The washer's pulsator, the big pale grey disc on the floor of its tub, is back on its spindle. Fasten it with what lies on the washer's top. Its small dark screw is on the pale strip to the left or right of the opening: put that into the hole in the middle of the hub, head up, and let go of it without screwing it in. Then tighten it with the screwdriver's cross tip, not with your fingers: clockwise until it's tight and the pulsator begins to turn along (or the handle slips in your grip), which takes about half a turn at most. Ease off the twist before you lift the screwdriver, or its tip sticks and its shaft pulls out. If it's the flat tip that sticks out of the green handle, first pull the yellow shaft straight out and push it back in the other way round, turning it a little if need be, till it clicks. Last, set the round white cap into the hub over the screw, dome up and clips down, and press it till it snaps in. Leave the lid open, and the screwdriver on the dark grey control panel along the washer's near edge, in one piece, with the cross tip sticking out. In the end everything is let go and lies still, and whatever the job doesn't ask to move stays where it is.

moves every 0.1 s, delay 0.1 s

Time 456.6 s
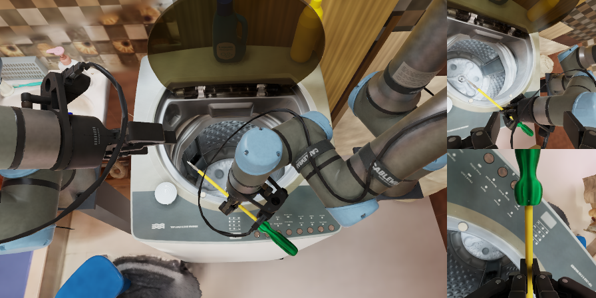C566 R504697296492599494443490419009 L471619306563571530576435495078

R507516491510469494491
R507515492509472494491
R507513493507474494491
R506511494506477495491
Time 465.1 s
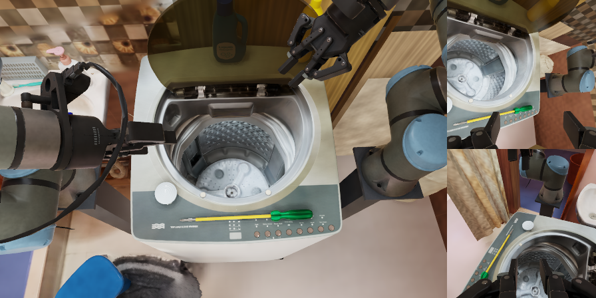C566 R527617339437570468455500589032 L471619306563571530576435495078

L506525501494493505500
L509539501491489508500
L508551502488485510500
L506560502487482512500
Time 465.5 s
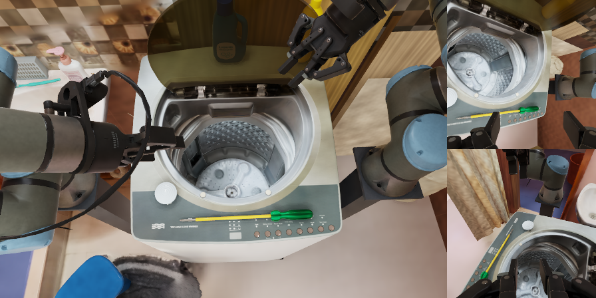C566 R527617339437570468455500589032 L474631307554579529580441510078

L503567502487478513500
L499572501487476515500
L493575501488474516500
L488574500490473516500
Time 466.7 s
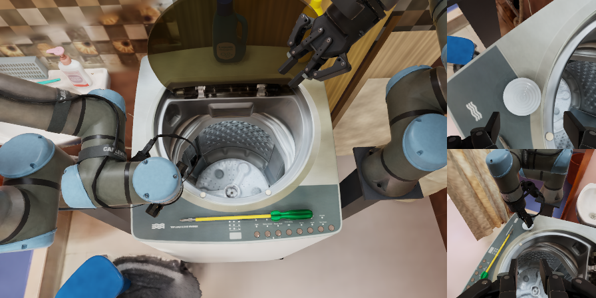C566 R527617339437570468455500589032 L459695306484596523551488585078

L494507500500497503500
L498502500
hold
hold
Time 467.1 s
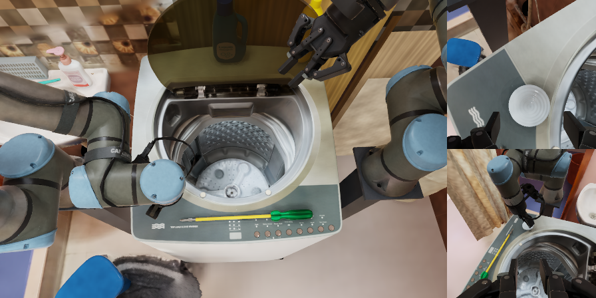C566 R527617339437570468455500589032 L456698306480595522547490588078

hold
L499506501
L498512502
L496516503
L496515504
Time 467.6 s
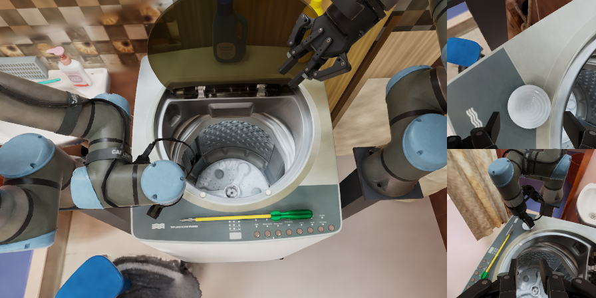C566 R527617339437570468455500589032 L456701306480596522547490588078

L496513503
L496512503501499500500
L496511502
L496510502
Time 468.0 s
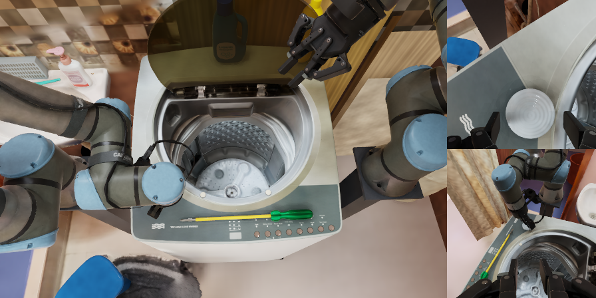C566 R527617339437570468455500589032 L455705307480595522547489588078

L497508502
L498504501500500500460
L499502501500500500460
L499501500500500500460
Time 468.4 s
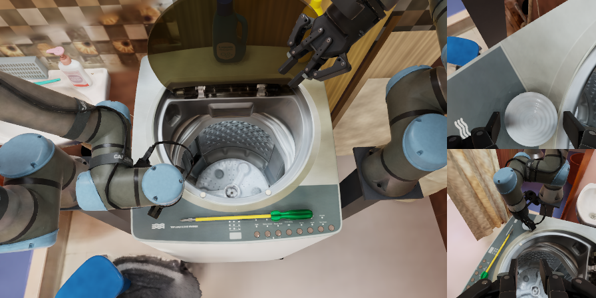C566 R527617339437570468455500589032 L454707308480595522546489588069

L499501500500500500460
L498501500500500500460
L499501500500500500460
L499501500
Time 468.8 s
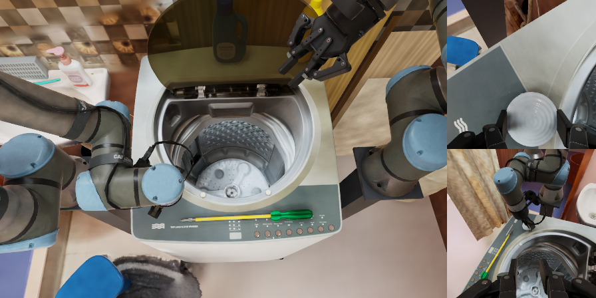C566 R527617339437570468455500589032 L455707308480595522546489588060

L498500500
L498500500
L498501500
L499501500
hold
L499494499
L499488498
L501483498
L501483498
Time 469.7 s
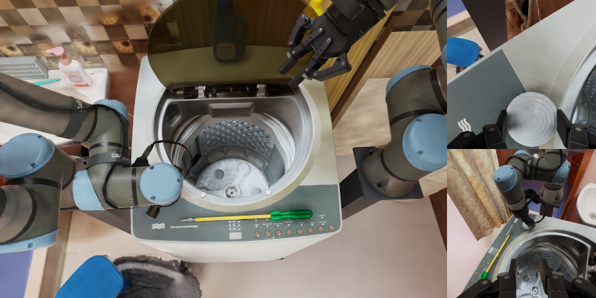C566 R527617339437570468455500589032 L454704307480595522546489588060

L501485498
L501491498
L501496499
hold
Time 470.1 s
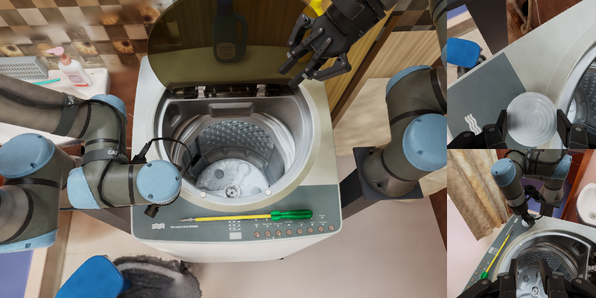C566 R527617339437570468455500589032 L454701307480595522546489588060

hold
L513496506499501500490
L543487522495503501490
L577478547492505501490
L594474570489506501490
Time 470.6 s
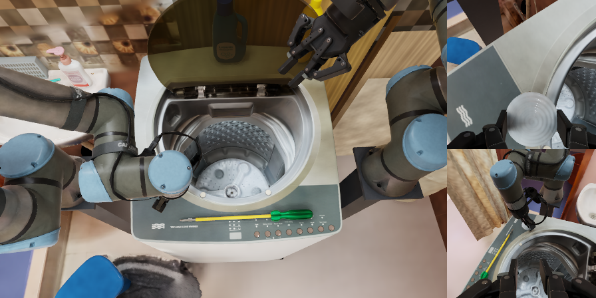C566 R527617339437570468455500589032 L468696314480596518549494587060

L586477577490506499490
L558485561493505499490
L526494530497503499490
L506499508
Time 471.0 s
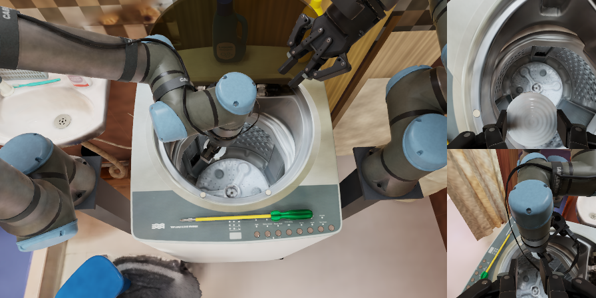C566 R527617339437570468455500589032 L491690337482598510555502584060

hold
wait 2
L503504501
L511517505501500501490
L522536510502501502490
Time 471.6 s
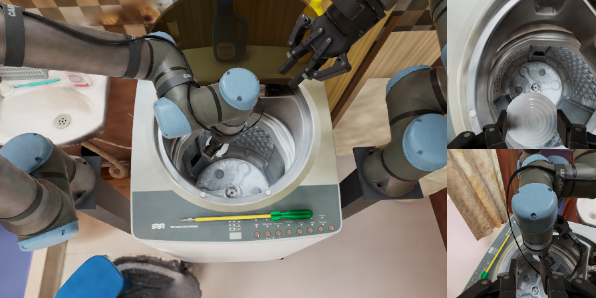C566 R527617339437570468455500589032 L492691337482598510555502584060

L531555513503501503490
L535572514503502503490
L534586513503502503490
L529596511503502503490
